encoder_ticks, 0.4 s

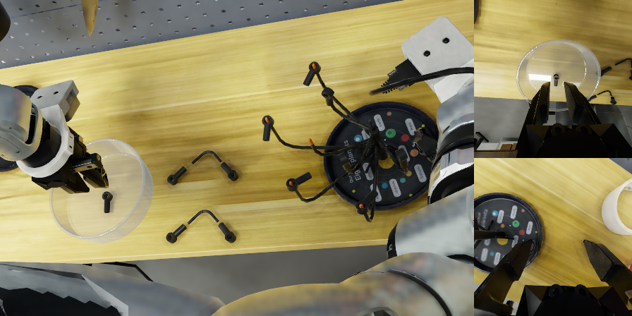R joints -44 -18 17 55 -3 24 29, 331 -160 16, 42 25 -87, 60 -80 6, 82. L joints -42 42 -18 43 -70 74 22, 237 240 40, -1 -1 -100, 23 -97 1, 22. Camera -15 -215 697, 37 37 -85, 15 -93 -33
1546,1840,2237,2679,2011,2318,2377,82,1572,2522,1846,2536,1247,2889,2303,22

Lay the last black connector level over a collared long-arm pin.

1546,1841,2238,2679,2008,2332,2368,82,1535,2482,1753,2657,1344,2800,2167,23
